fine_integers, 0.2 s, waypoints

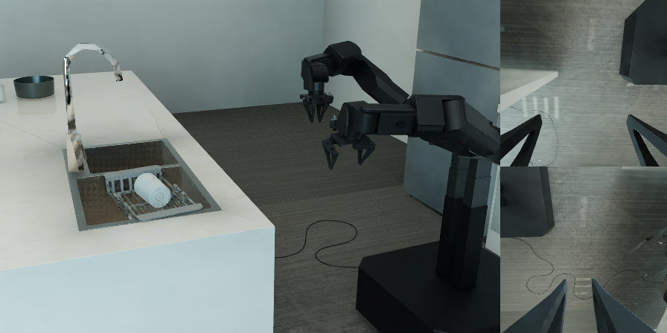R 550 -217 134, 1 7 -100, 100 -1 1, 29. L 663 179 111, 1 -18 -98, -100 -1 -1, 99. Base. Camera 1566 1601 706, -36 -87 -34, -92 38 0
54985,-21690,13414,-22016,-21823,-814,2902,66302,17874,11080,21357,-21203,2016,9934,0,0,0

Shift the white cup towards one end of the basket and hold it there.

54959,-21800,13496,-22016,-21813,-696,2950,66325,17742,11633,21391,-21150,2012,9934,0,0,-3
